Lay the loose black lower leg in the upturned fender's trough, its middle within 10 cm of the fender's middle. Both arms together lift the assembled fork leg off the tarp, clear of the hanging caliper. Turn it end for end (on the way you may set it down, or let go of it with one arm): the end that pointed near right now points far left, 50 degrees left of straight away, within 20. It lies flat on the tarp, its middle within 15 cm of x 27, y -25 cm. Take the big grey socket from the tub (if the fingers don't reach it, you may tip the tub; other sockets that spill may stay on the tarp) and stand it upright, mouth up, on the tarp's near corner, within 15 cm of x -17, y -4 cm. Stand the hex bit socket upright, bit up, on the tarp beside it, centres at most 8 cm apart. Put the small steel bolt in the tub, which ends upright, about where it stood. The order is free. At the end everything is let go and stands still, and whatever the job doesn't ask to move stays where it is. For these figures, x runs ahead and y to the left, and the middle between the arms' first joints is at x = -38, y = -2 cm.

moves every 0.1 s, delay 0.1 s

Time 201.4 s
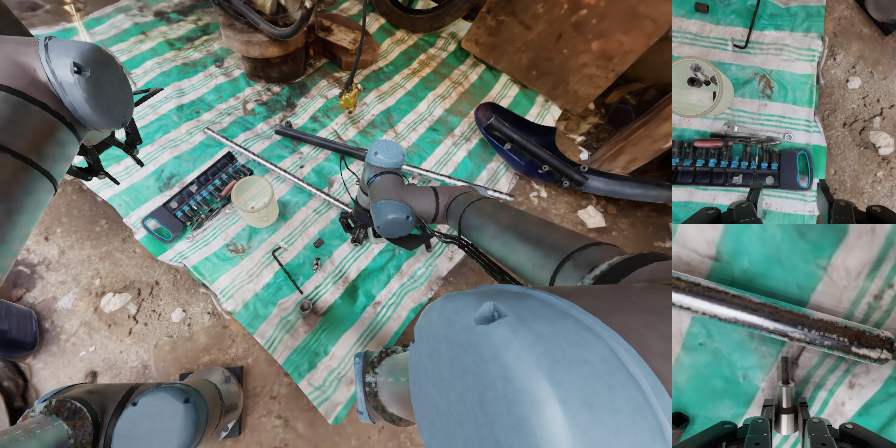C565 R529685323493597479596500471021 L407616330500600499442500419048

R497499491503500499490
R497500492503500499490
R498500492
R498500493503500499490
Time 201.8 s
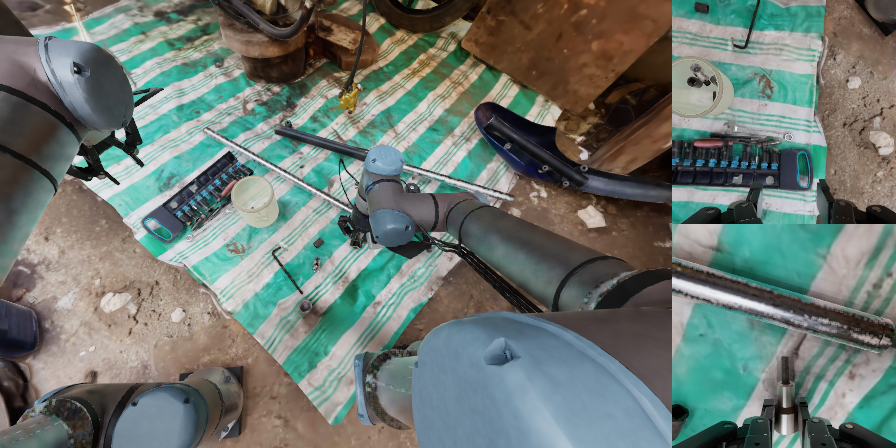C565 R528685321494598481596500471021 L407616330500600499442500419048

R498500493
R498500494
R498500494
R499500495502500500490
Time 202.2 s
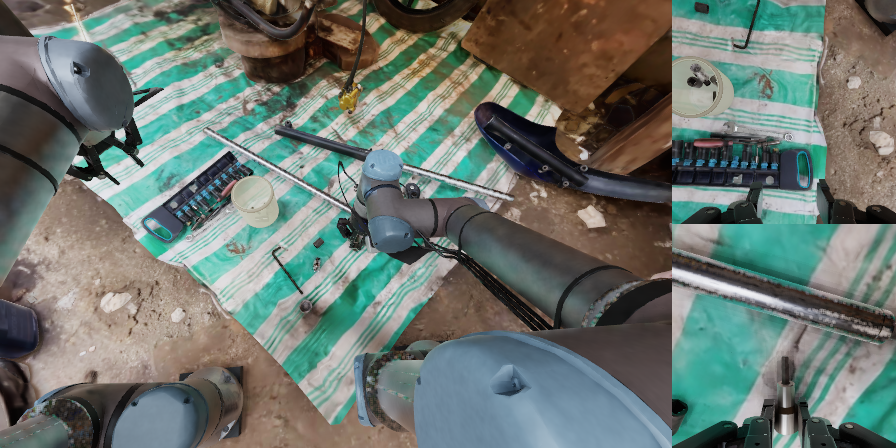C565 R528685319495598483596500471021 L407616330500600499442500419048

R499500496
R499500496502500499490
R499500496503500499490
R499500495
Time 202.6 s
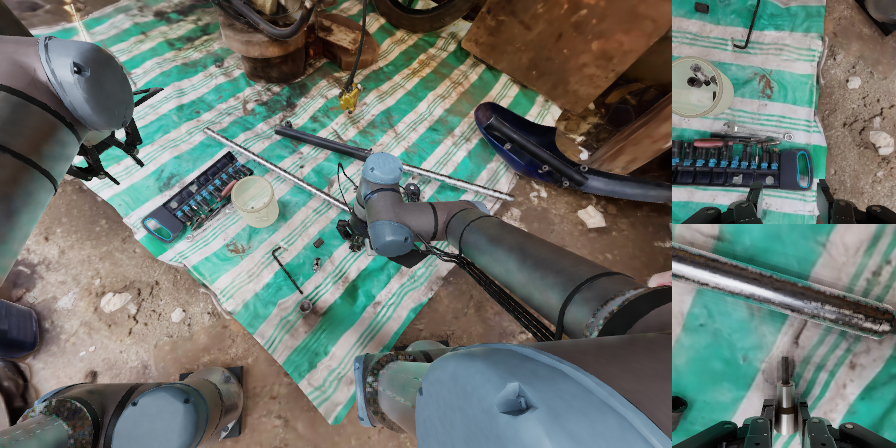C565 R528685318495599485596500471021 L407616330500600499442500419048

R499500495
R498500495503500499490
R498501495
R498501495503500499490
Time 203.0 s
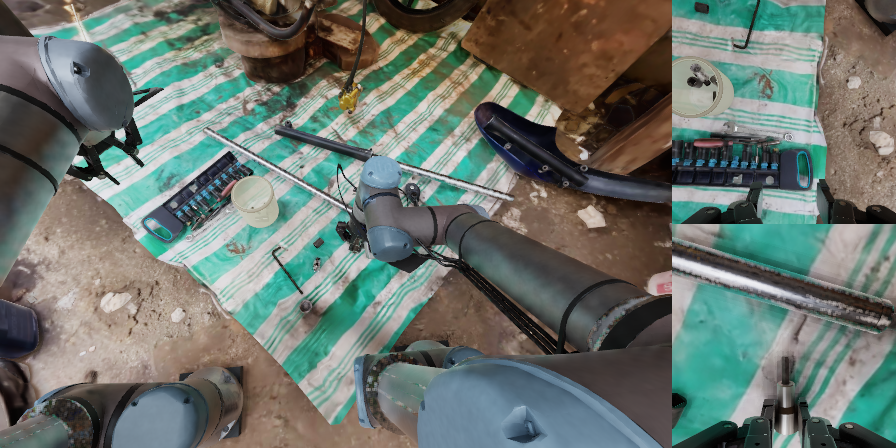C565 R527685317496599487596500471021 L407616330500600499442500419048

R499501496
R499500497
R500500498
hold
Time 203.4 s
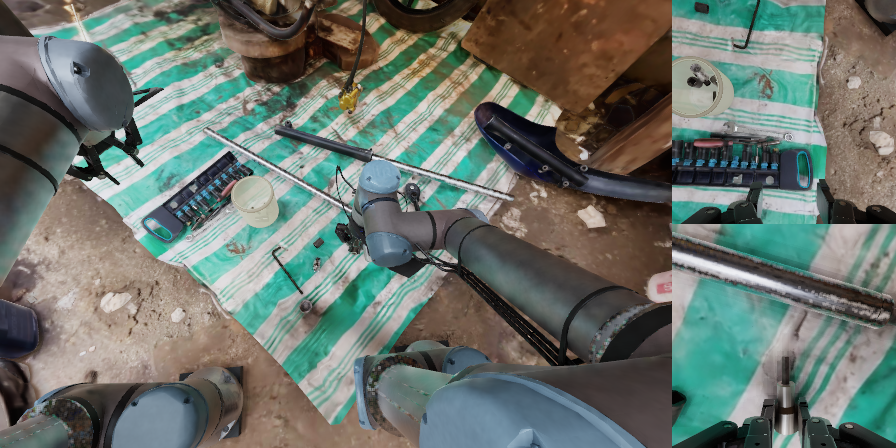C565 R527685317497599489596500471021 L407616330500600499442500419048

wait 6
R500501500
hold
R500502500
R500503500
R500504500
R500504500
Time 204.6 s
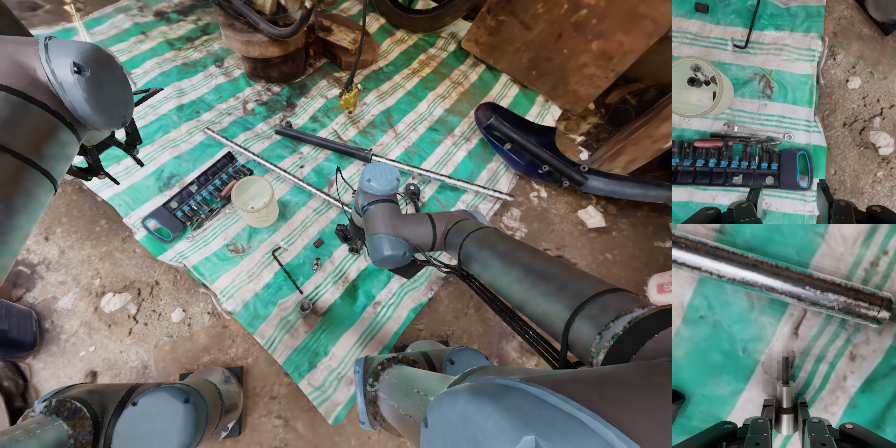C565 R527685316497599489596500471021 L407616330500600499442500419048

R500504500
R500503500
R500503500
R500503500
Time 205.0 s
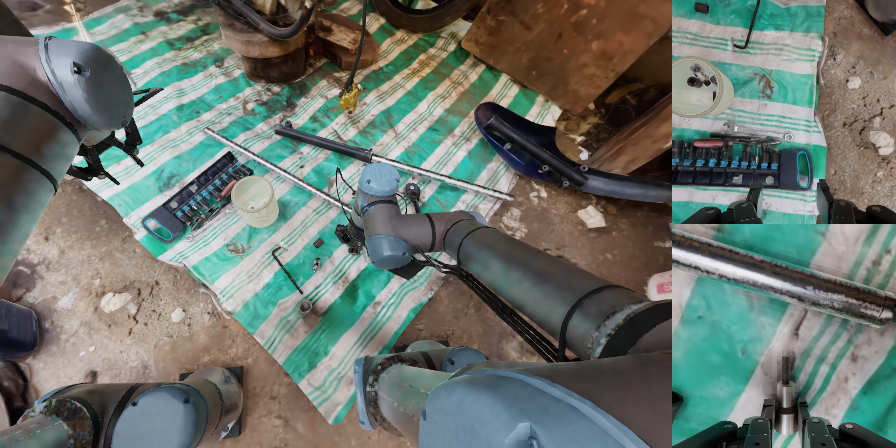C565 R527686316497599489596500471021 L407616330500600499442500419048

R500503500
R500500500
hold
R500499499
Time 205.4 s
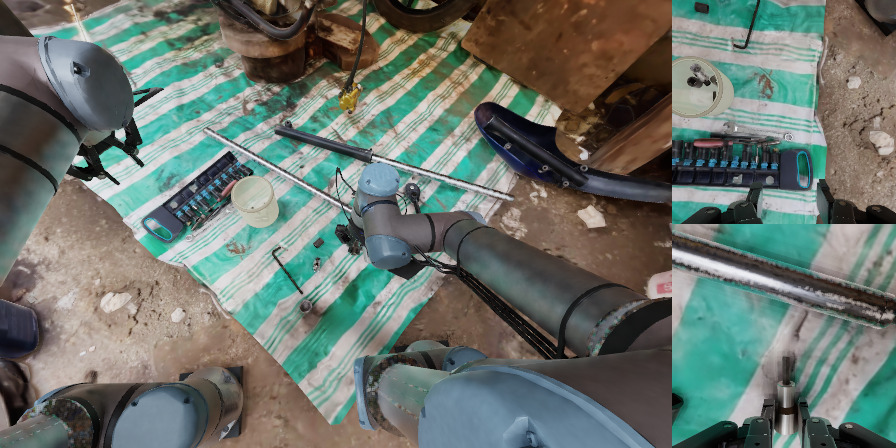C565 R527686317497599489596500471021 L407616330500600499442500419048

R500498499
R500497499
R500497500
R500497501500500500517
R500498501500500500517
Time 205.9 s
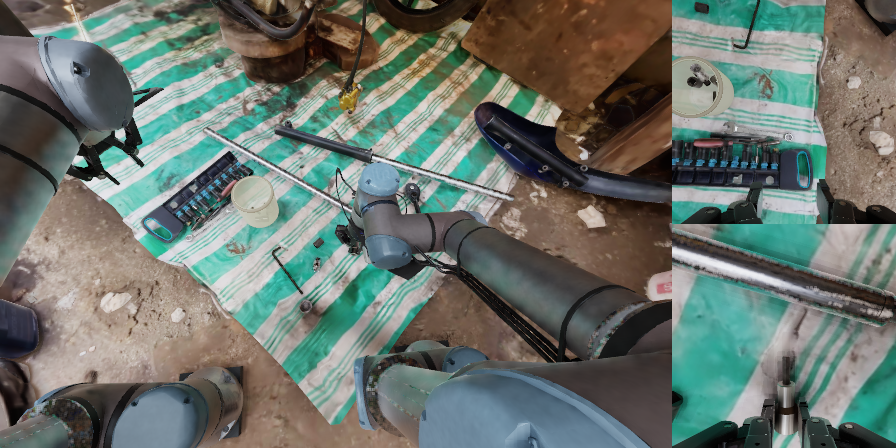C565 R527686316497599489596500471021 L407616330500600499442500419048

R500498501500500500517
R500499501500500500517
R500499500500500500511
hold
